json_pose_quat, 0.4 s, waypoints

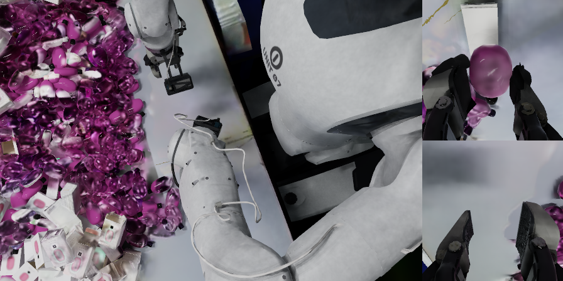R 284 -244 89, 0 1 -100, 100 -1 0, 46. L 289 63 61, 0 0 -100, -79 61 0, 36. Camera 305 202 952, -8 -23 -97, -95 32 0
{"right": {"position": [0.284, -0.244, 0.089], "rotation": [0.003, -0.710, -0.704, -0.002], "gripper": 0.046}, "left": {"position": [0.289, 0.063, 0.061], "rotation": [0.000, -0.439, 0.898, -0.001], "gripper": 0.036}}

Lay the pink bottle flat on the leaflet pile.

{"right": {"position": [0.285, -0.244, 0.089], "rotation": [0.003, -0.710, -0.704, -0.001], "gripper": 0.047}, "left": {"position": [0.286, 0.048, 0.061], "rotation": [0.000, -0.448, 0.894, -0.001], "gripper": 0.025}}
